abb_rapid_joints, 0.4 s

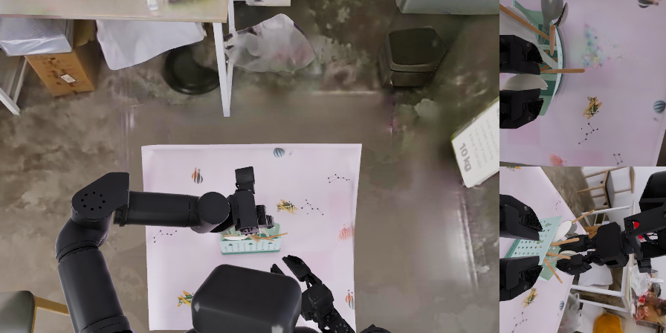R joints 53 -34 12 -143 -6 9 0, 267 -78 216, 77 54 -34, 57 -82 0, 23. L joints 90 153 67 -110 159 -7 60, 393 -18 171, 16 -14 -98, 9 -98 16, 20. Camera 0 -6 1359, 44 1 -90, 0 -100 -1
T_ROB_R: MoveAbsJ [52.8,-34.1,12.2,-143.4,-6.4,9.0,0.4], vmax, fine, tool0;
T_ROB_R: g_MoveTo 23.0;
T_ROB_L: MoveAbsJ [89.8,152.8,67.4,-109.7,159.3,-6.5,59.5], vmax, fine, tool0;
T_ROB_L: g_MoveTo 19.6;

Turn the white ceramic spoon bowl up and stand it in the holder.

T_ROB_R: g_MoveTo 24.1;
T_ROB_L: MoveAbsJ [91.8,153.4,67.5,-108.4,157.9,-6.5,59.2], vmax, fine, tool0;
T_ROB_L: g_MoveTo 0.0;
